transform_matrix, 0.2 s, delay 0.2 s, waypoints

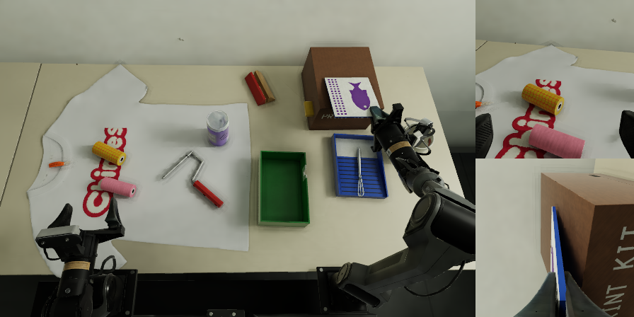R 440 -408 167, 96 13 -26, -25 -4 -97, 5. L 178 316 178, 97 9 -25, 11 -99 6, 100. Camera 2 -1 874, 39 -3 -92, -2 -100 3
right matrix: 0.134 -0.254 0.958 0.440 -0.991 -0.037 0.129 -0.408 0.002 -0.966 -0.257 0.167; gripper: 0.005
left matrix: 0.238 0.106 0.965 0.178 0.081 -0.993 0.089 0.316 0.968 0.056 -0.245 0.178; gripper: 0.100

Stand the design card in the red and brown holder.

right matrix: 0.145 -0.210 0.967 0.441 -0.989 -0.037 0.141 -0.408 0.006 -0.977 -0.213 0.179; gripper: 0.000
left matrix: 0.238 0.106 0.966 0.178 0.081 -0.993 0.089 0.316 0.968 0.057 -0.244 0.178
